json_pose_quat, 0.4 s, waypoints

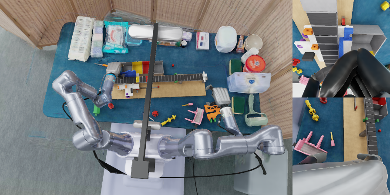R 312 -329 166, 14 54 -83, 96 13 24, 69, tips -16 86 133, -23 146 134, -28 81 85, -45 82 78, -63 85 73. L 426 175 120, 8 -50 -86, 99 15 0, 7, tips -6 95 112, 14 110 142, 16 84 79, 34 89 74, 51 87 66. Camera -70 -10 1304, 29 3 -96, 9 -100 0
{"right": {"position": [0.312, -0.329, 0.166], "rotation": [0.125, -0.606, -0.740, -0.264], "gripper": 0.069, "thumb": [-0.016, 0.086, 0.133], "index": [-0.023, 0.146, 0.134], "middle": [-0.028, 0.081, 0.085], "ring": [-0.045, 0.082, 0.078], "little": [-0.063, 0.085, 0.073]}, "left": {"position": [0.426, 0.175, 0.120], "rotation": [0.200, 0.630, 0.731, -0.173], "gripper": 0.007, "thumb": [-0.006, 0.095, 0.112], "index": [0.014, 0.110, 0.142], "middle": [0.016, 0.084, 0.079], "ring": [0.034, 0.089, 0.074], "little": [0.051, 0.087, 0.066]}}

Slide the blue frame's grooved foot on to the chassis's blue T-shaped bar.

{"right": {"position": [0.312, -0.329, 0.167], "gripper": 0.075, "thumb": [-0.015, 0.086, 0.132], "index": [-0.023, 0.146, 0.135]}, "left": {"position": [0.425, 0.181, 0.119], "rotation": [0.198, 0.629, 0.732, -0.171], "gripper": 0.000}}
